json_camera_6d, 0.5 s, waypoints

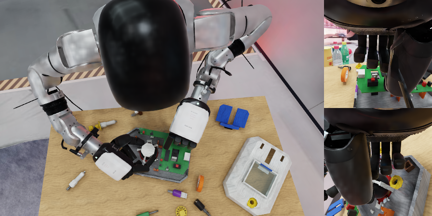R -49 143 658, 71 -25 66, 57 76 -33, 42, tips 6 79 205, -10 175 199, -14 78 131, -32 80 122, -51 87 115. L 31 101 628, -51 30 81, 46 -70 55, 14, tips -58 -101 196, -69 -159 185, -50 -79 119, -66 -79 108, -83 -84 96. Camera 895, 0 -40 -92
{"right": {"position": [-0.049, 0.143, 0.658], "rotation": [0.421, -0.608, -0.674, 0.568, 0.755, -0.327], "gripper": 0.042, "thumb": [0.006, 0.079, 0.205], "index": [-0.010, 0.175, 0.199], "middle": [-0.014, 0.078, 0.131], "ring": [-0.032, 0.080, 0.122], "little": [-0.051, 0.087, 0.115]}, "left": {"position": [0.031, 0.101, 0.628], "rotation": [-0.727, -0.650, -0.221, 0.459, -0.699, 0.548], "gripper": 0.014, "thumb": [-0.058, -0.101, 0.196], "index": [-0.069, -0.159, 0.185], "middle": [-0.050, -0.079, 0.119], "ring": [-0.066, -0.079, 0.108], "little": [-0.083, -0.084, 0.096]}}

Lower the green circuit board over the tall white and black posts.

{"right": {"position": [-0.049, 0.143, 0.657], "rotation": [0.420, -0.605, -0.677, 0.570, 0.756, -0.323], "gripper": 0.020, "thumb": [0.006, 0.078, 0.205], "index": [-0.010, 0.176, 0.199], "middle": [-0.014, 0.078, 0.131], "ring": [-0.032, 0.080, 0.122], "little": [-0.051, 0.087, 0.115]}, "left": {"position": [0.032, 0.108, 0.654], "rotation": [-0.750, -0.619, -0.232, 0.442, -0.731, 0.521], "gripper": 0.000, "thumb": [-0.058, -0.100, 0.196], "index": [-0.069, -0.158, 0.185], "middle": [-0.050, -0.079, 0.119], "ring": [-0.066, -0.079, 0.108], "little": [-0.083, -0.084, 0.096]}}
